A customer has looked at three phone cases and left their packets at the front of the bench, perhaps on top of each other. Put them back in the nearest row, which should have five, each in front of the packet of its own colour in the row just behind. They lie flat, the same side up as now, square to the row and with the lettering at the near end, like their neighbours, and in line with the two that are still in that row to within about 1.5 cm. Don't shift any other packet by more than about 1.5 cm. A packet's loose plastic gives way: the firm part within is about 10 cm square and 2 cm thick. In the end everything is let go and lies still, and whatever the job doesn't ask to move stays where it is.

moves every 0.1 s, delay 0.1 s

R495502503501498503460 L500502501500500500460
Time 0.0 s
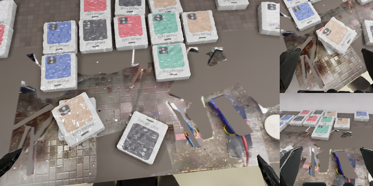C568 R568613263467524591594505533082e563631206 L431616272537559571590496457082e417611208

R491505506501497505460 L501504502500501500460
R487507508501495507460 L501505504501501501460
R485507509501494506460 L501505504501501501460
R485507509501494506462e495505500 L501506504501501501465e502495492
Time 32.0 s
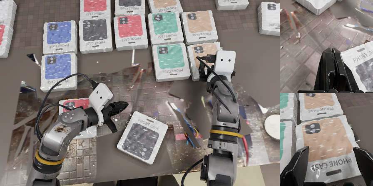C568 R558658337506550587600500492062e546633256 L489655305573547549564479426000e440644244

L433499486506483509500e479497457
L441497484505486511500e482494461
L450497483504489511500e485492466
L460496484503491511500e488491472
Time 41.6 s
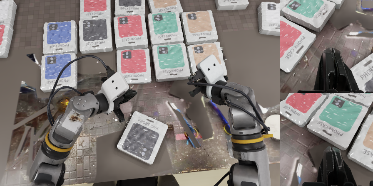C568 R539652320451564559577501563000e560627251 L499648310574551545552500414000e445640256

R493500493499490499500 L497505485499504499500
R492500493499489499500 L497506484499504499500
R493500494499490499500 L497505486500504499500
R494500494499491498500 L497505486500504499500
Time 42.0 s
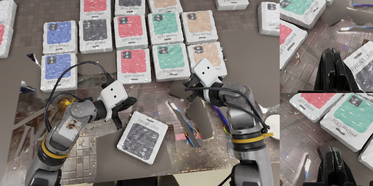C568 R535653317443566550567503574000e561626252 L499649305577550540547500411000e442641253

R494500494500490498500 L497505485500503499500
R494500493500490498500 L497505484499503499500
R495500494500491498500 L497505486499503499500
R495499495500491498500 L497505486499503499500
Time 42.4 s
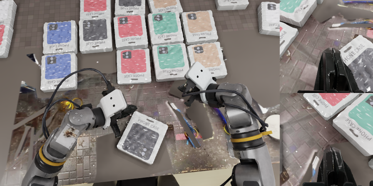C568 R532654314439568540557503582000e561625252 L499650299579549536542500409000e440642249

R494499495500490498500 L497505485500503499500
R494500494500489497500 L496506484500503499500
R495500494500491498500 L496505486
R495500494500491498500 L497505486499502499500
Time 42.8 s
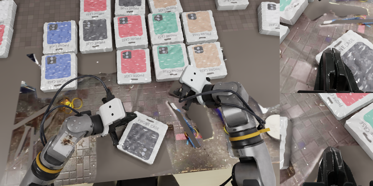C568 R528655311435570529543502590000e561624253 L499651293581548532537501407000e438643245

R494500494500490498500 L497505485499502499500
R493500494500489497500 L496506484499503499500
R494500495500491498500 L497505485
R494500495500491498500 L497505486500502499500
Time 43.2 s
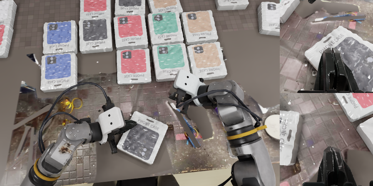C568 R526656308434572520532502595000e561623254 L499652289583547529533500406000e436643241

R493500494500490498500 L497506485500502499500
R492500494501489498500 L496507484
R493501495501491498500 L496506485499502500500
R493501495501491498500 L496505486
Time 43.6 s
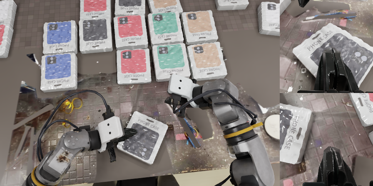C568 R522657305434574511519502598000e560623255 L499653283585546526530500404000e435644237

R492500495501490498500 L496506486500501500500
R492499495501490498500 L497507485500501500500
R493500495501491498500 L496507486500501500500
R496499498500495499500 L497505491
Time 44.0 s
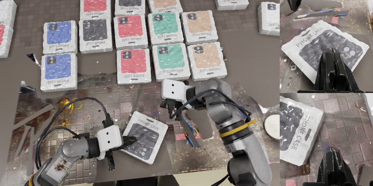C568 R519658302436577501504502600000e559622257 L499654277586545524526500404000e433643232

R496499499501495499500e501492504 L496505492499500501500
R496498499501495499500e501491505 L497506491499500501500
R495499497500494500500 L496507489499500501500
R495499497500495501500 L496506490499500500500
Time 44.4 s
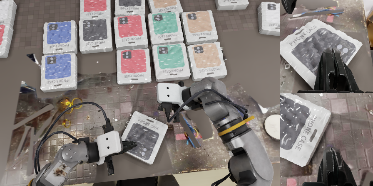C568 R517659301438578497497502600000e559621258 L499655275587545523525500403000e433643230

R496498499501495500500 L496506491
R496498500501496500500 L497506492499500500500
R496497501501496500500 L497505492
R498497502 L497505494
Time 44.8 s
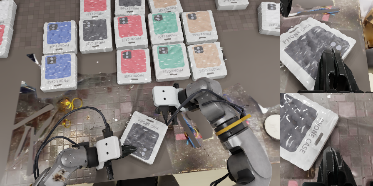C568 R515659299439579492490503599000e558621258 L499656272587544522524501403000e432643227

R499497502501498500500e502492503 L496505494498500501500e494495496
R498497502502498500500e502491503 L496506494e493494496
R497497501501498501500 L497506492
R497498500500498501500 L498505492
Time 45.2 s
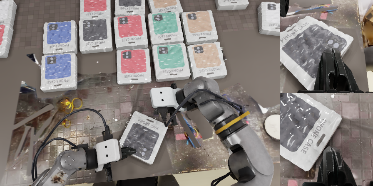C568 R514660298441580489485503599000e558619260 L499656270587544521523501403000e430641226

R497497502501498501500 L498505492498500500500
R497497502501498501500 L497505492
R497497502501498500500 L497505492
R497496502502498500500 L497505493
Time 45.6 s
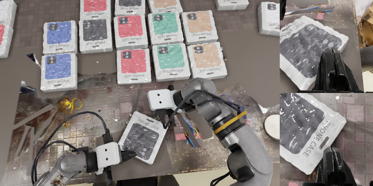C568 R513660297442580486481503598000e557619260 L499656268588543520522500402000e430641224

R498497502502497500500 L497505493499500501500
R497497502502497500500e500492504 L497506493
R498497503e500491504 L497506494
R499496503 L497505495
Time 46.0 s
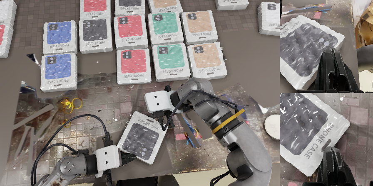C568 R512660296444581484476502597000e557618261 L499657267588543520521501402000e430640223

R500497503 L496504497
R500495505 L496504497
R500494506 L496504498
R500495506 L497505498
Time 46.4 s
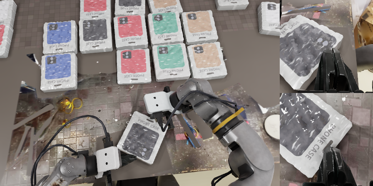C568 R512661296444581483475503597000e557617261 L499657266588544519521501402000e429640222

R501495505 L498503499
R500497503 L498502500
R500498502 L498502500
hold
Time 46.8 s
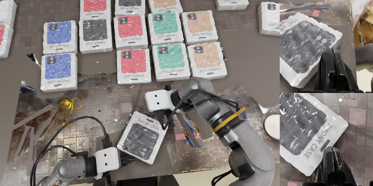C568 R512660297443581485477502597000e557617261 L498658266588544520522500402000e429640222

hold
hold
hold
R499506500 L500506500
R499512500 L501512501
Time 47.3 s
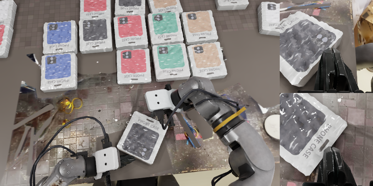C568 R512660297442580485477501597000e557617261 L498658266587544520522500402000e429640221

R500517500 L502516501
R503517499 L502513501
R502516498 L502512501
R502516498 L502512501
